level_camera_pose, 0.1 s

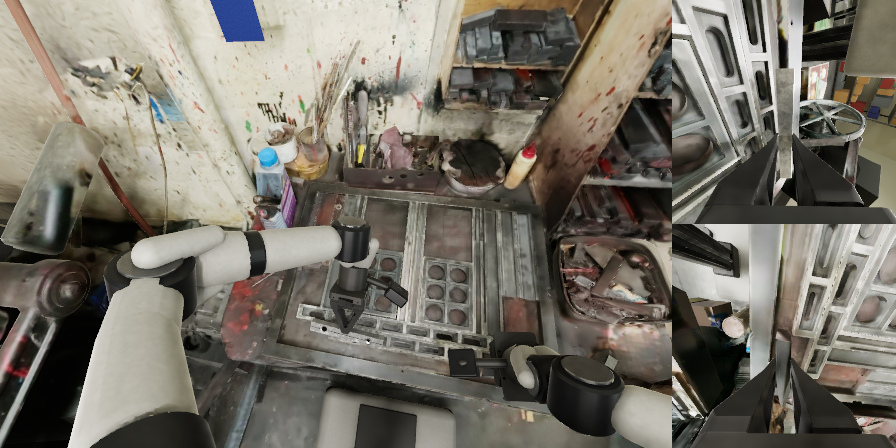R 232 681 73, 0 100 0, 4 0 100, 17. L -48 683 161, -18 68 -72, -17 -74 -66, 16. Camera 735, -9 86 50, 99 10 0
R558670268500600500504500600017 L488671290482568428483426434016

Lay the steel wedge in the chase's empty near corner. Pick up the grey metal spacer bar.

R558671267500600499505501600000 L490670291484567427485426435000
